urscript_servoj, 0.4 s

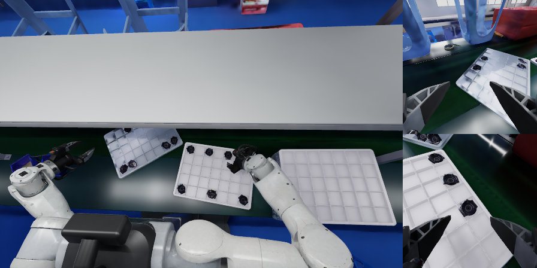R joints -55 5 19 -109 51 16 21, 340 -343 57, 38 34 -86, 75 -66 7, 80. L joints 102 -73 -141 -114 17 36 -83, 354 404 170, 76 -31 -57, -40 -92 -3, 80. Camera 121 -234 973, 36 7 -93, 4 -100 -6
servoj([-0.9673, 0.0834, 0.3346, -1.9003, 0.8907, 0.2836, 0.3714]) # right
rq_move(0) # right
servoj([1.7799, -1.2711, -2.4584, -1.9959, 0.2980, 0.6268, -1.4490]) # left
rq_move(0) # left

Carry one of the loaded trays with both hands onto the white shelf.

servoj([-0.6571, 0.1937, -0.1037, -2.0065, 0.9866, 0.1342, 0.0937]) # right
